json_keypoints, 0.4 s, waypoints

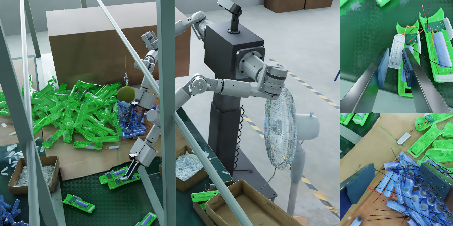R 546 -77 115, 47 33 -81, 56 -83 -1, 72. L 665 271 46, 64 25 -73, 17 -97 -18, 20. Camera 912 1537 1289, -28 -78 -56, -94 34 0
{"right": {"points": [488.7, -117.5, 212.6, 519.9, -39.5, 115.5, 571.5, -115.1, 114.5]}, "left": {"points": [588.4, 241.8, 133.2, 668.7, 251.8, 42.3, 661.7, 291.0, 49.5]}}

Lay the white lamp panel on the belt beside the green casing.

{"right": {"points": [488.7, -117.5, 212.8, 519.7, -39.3, 115.6, 571.6, -115.3, 114.7]}, "left": {"points": [576.3, 258.5, 134.8, 649.0, 286.9, 42.0, 637.6, 319.6, 49.8]}}
